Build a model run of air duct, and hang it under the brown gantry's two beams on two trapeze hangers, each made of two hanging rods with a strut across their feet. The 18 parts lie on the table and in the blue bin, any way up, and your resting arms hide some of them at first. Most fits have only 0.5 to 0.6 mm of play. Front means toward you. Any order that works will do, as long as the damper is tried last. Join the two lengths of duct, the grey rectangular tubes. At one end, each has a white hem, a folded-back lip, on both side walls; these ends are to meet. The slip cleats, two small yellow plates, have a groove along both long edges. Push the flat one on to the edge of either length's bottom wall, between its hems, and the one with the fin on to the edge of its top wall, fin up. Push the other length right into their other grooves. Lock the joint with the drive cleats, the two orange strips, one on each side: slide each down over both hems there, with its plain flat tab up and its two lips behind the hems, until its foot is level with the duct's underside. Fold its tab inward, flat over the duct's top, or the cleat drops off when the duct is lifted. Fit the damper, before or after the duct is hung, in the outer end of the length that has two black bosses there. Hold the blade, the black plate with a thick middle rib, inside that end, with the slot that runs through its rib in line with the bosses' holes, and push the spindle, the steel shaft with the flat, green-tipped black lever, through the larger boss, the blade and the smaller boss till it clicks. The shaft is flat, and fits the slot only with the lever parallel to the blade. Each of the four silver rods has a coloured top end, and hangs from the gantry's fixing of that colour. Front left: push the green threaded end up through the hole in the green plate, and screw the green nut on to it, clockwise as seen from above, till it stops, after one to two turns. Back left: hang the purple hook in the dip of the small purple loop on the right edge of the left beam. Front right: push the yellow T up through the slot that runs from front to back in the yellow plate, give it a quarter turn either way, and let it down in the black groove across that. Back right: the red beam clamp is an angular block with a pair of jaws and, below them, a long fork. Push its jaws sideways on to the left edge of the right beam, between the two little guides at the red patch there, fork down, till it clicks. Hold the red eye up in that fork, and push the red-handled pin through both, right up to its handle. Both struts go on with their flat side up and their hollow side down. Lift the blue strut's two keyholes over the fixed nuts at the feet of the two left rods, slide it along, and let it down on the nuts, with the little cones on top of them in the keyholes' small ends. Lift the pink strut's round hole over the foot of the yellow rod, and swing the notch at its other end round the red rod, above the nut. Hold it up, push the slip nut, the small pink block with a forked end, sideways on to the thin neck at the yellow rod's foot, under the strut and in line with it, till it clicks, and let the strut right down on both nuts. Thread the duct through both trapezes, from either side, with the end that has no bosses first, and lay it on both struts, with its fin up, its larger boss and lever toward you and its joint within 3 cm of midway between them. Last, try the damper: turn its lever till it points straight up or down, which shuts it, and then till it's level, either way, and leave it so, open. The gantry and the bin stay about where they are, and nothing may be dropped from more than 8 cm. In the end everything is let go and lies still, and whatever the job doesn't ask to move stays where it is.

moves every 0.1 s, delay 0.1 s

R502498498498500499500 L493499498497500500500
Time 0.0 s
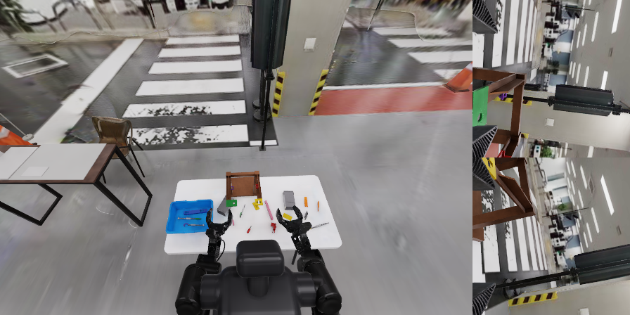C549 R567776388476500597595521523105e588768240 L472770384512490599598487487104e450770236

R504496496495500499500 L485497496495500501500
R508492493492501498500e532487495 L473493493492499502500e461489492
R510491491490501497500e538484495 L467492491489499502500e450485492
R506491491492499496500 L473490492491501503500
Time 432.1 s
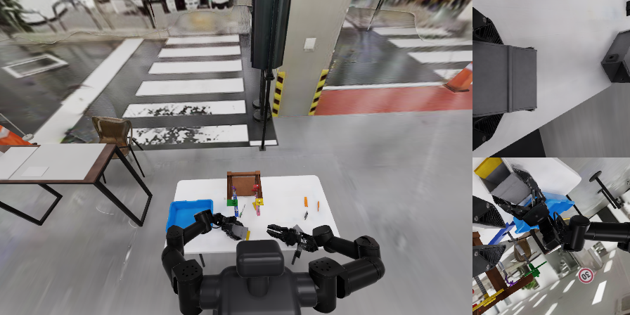C549 R541795357408507539518420557021e635729297 L503842365569571484476501403072e421748317

R502509506486510509500
R502510506486510508500
R502510506486510509500
R501511507487511509500
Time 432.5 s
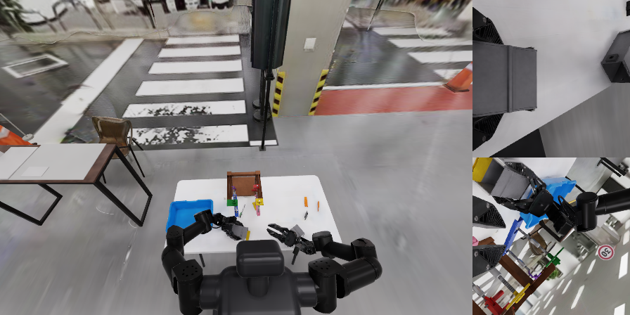C549 R542798360414505551537436568021e634733297 L503842365569571484476501403072e421748317

R501513507487511509500e495513493
R501513508487511508500e496513493
R501513509487512508500
R499512510487512509500
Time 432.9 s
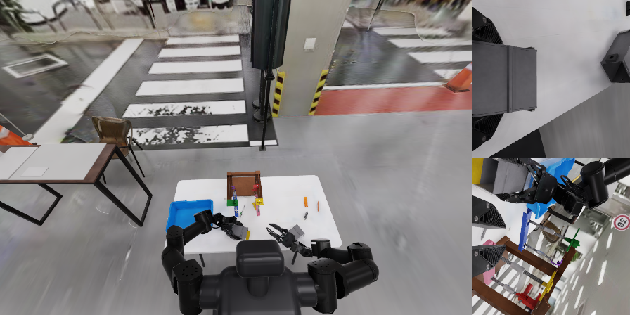C549 R543803364423506564555455570021e632738295 L503842365569571484476501403072e421748317

R498513509488512509500
R499515509488513508500
R498516509488513508500
R497516510488513508500
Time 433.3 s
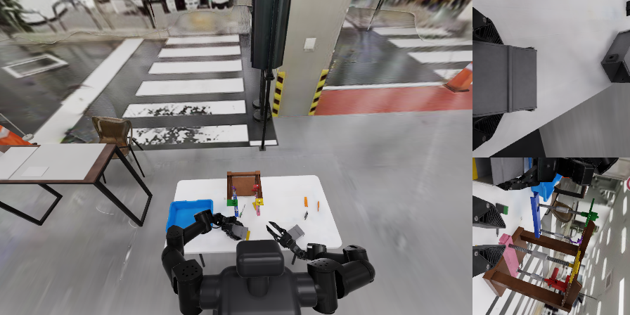C549 R543809369436510576572475564021e629742294 L503842365569571484476501403072e421748317

R497518511488513507500
R497518512489514507500
R497520514490514507500
R496523516490514506500
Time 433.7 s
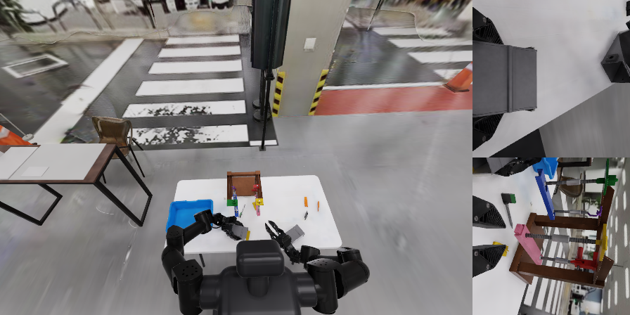C549 R543816375451518585586493551021e625748295 L503842365569571484476501403072e421748317

R497527520493511502500
R496528522496509501500
R499523519497507500500e480518500
R496518522498505499500e480516501
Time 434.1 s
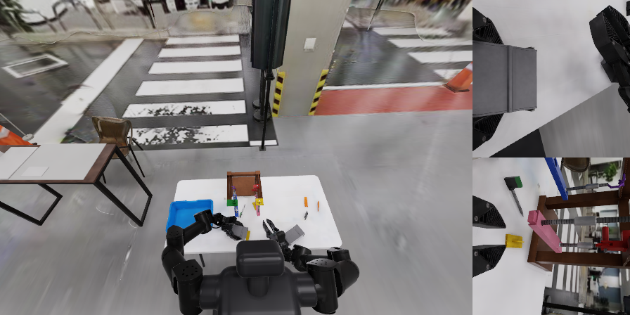C549 R541828383464525590593501537021e616756297 L503842365569571484476501403072e421748317

R495518529499504499500
R495511522
R496507522
R494505526
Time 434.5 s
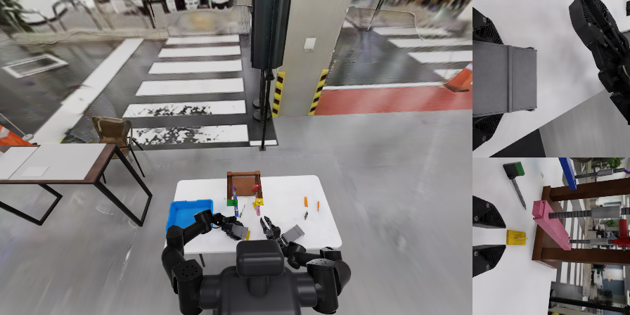C549 R539834391467526590594500535021e608761299 L503842365569571484476501403072e421748317

R493501524
R496502520
R496504517
R496502515
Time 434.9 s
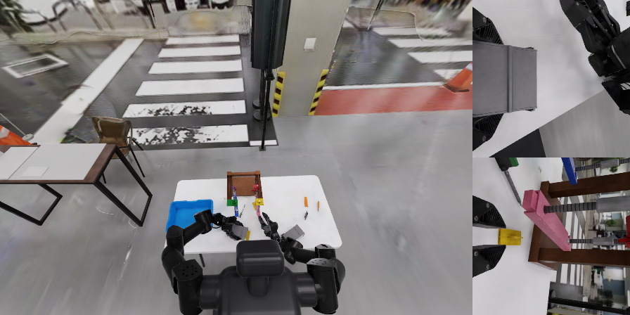C549 R536835399467526591594500535021e603762302 L503842365569571484476501403072e421748317

R498501512
R498501511
R499500508
R499500508
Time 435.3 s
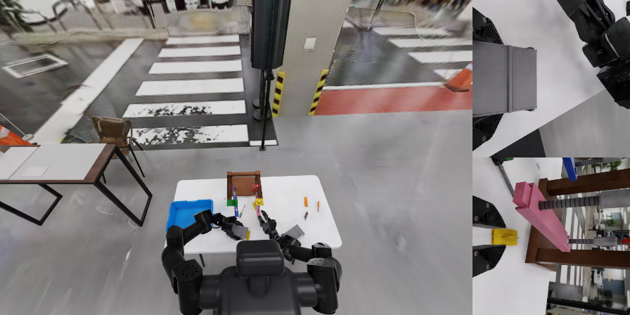C549 R535835402467526591594500534021e600763303 L503842365569571484476501403072e421748317

R499502508
R497501509
R498500507
R500500505
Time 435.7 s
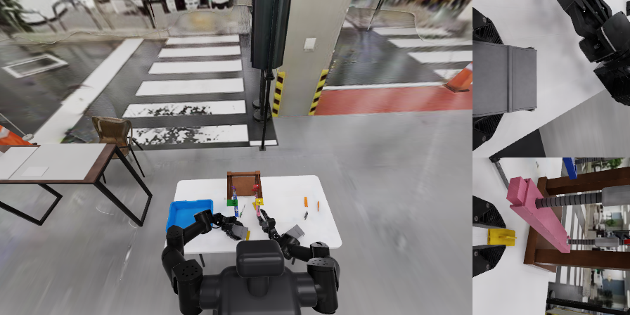C549 R533836405467526591594500534021e598764304 L503842365569571484476501403072e421748317

R501500503
hold
hold
hold
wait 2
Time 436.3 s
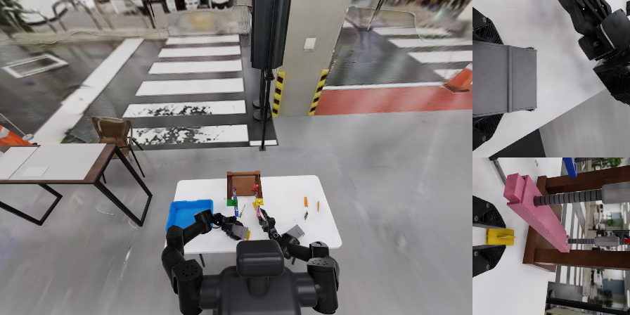C549 R534836406467526591594500534021e597764305 L503842365569571484476501403072e421748317

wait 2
R499501502
R498502504500501500500
R497503509
R496504512500502500500
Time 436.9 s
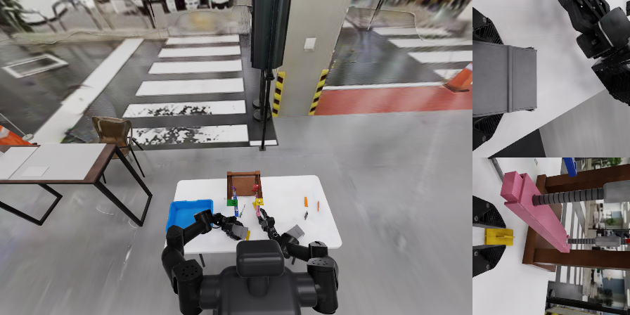C549 R533836407467526591594500534021e595764305 L503842365569571484476501403072e421748317

R497503514
R495503513500501500500
R497504513
R497504512500501500500
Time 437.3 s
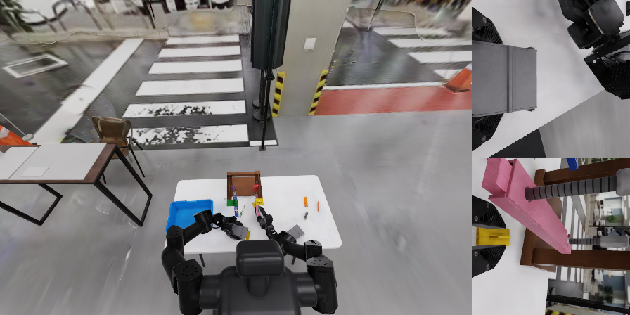C549 R531838412469526591595500532021e589765307 L503842365569571484476501403072e421748317

R499502509
R499501507
R499501507
R498501507
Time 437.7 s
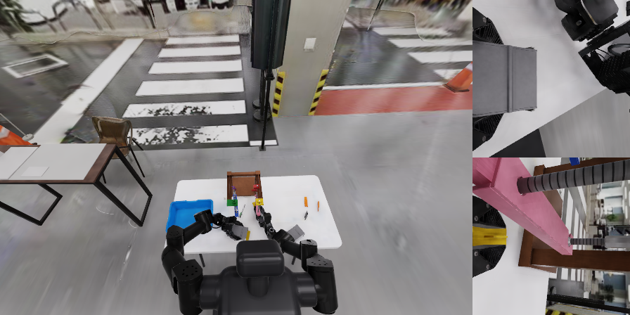C549 R530839416470527591595500531021e583766308 L503842365569571484476501403072e421748317

R499501507
R499501506
R499501506
R500500504500501500478
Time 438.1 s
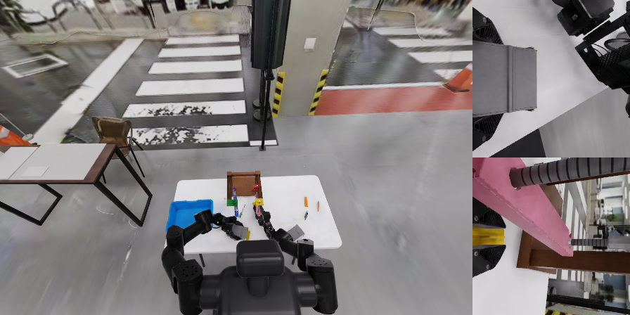C549 R529840418470526592595500531021e580766309 L503842365569571484476501403072e421748317

R500499502500501500478
R500499500500500500486
hold
hold
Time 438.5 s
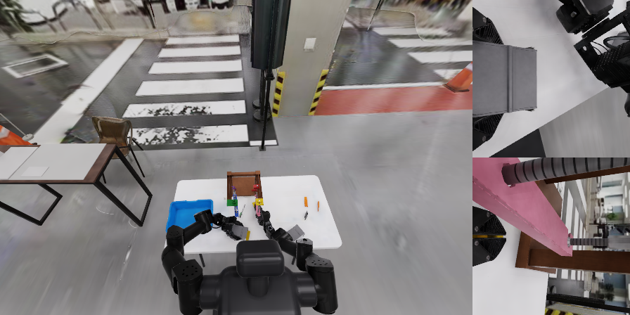C549 R529840419470527592595500531003e579766309 L503842365569571484476501403072e421748317

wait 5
R502498496
R503496492
R505494483
R504493475
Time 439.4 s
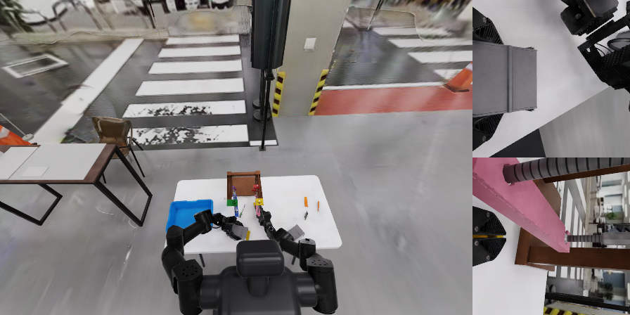C549 R531838416471526592595500530003e586765308 L503842365569571484476501403072e421748317

R506494469
R506494466
R504495464499501501498
R500494463499503501498
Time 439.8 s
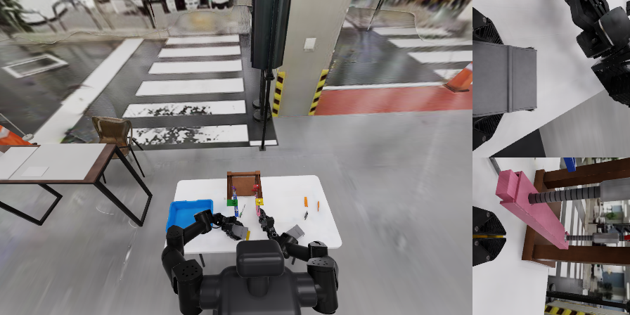C549 R535835404472526592596500529003e597764304 L503842365569571484476501403072e421748317

R491494463500506501498
R486494464500510501498e499509482
R484496471499508501498e495509484
R484495472499509501498
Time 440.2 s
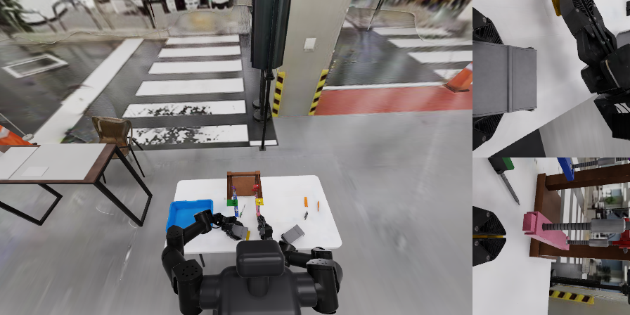C549 R532833392481526595598499519003e600765299 L503842365569571484476501403072e421748317

R486494472500512500498
R479495469499510502498
R480495469499511502498
R482494469500512501498
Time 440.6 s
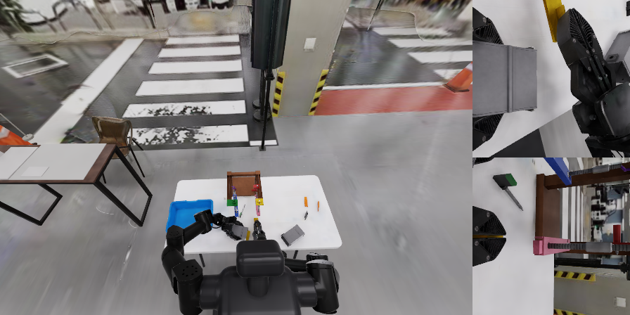C549 R527830379500526597600500500003e593770293 L503842365569571484476501403072e421748317

R479495470500511501498
R484497474499509500498e476512478
R488498479499508500498e480510476
R494499482499508501498
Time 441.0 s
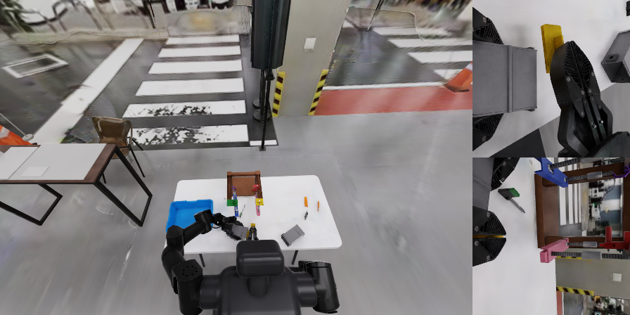C549 R520827369513525596599500487003e585774288 L503842365569571484476501403072e421748317

R494499487500506500498
R495500490500504500498
R496500492499503500498e489504480
R497500493499503500498e490504477
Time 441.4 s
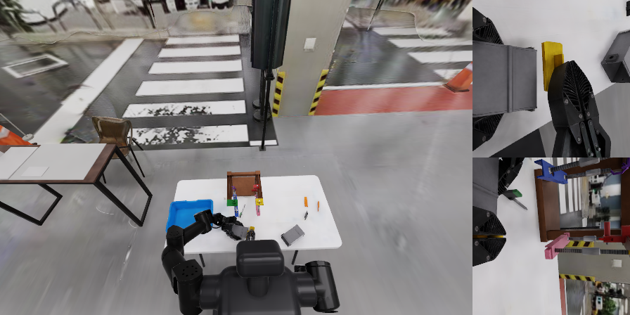C549 R518826365518525595598500482003e580776283 L503842365569571484476501403072e421748317

R500502492499504501498
R498500493500503500498
R498500493500503500498
R496500494499503500498e489502483
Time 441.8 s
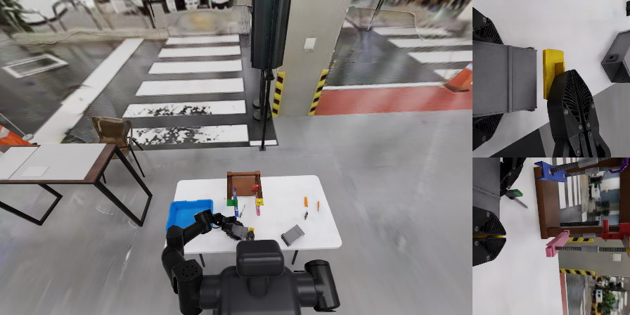C549 R517825362522525594597501477003e576777277 L503842365569571484476501403072e421748317

R498501497e492501485
R502504497
hold
hold
